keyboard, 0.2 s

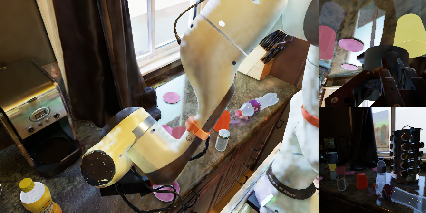R -96 601 462, 6 72 69, -99 10 -2, 17. Camera 749, 0 66 75, 100 0 0

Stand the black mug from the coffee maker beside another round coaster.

> d14 f34 s7 e2 x17
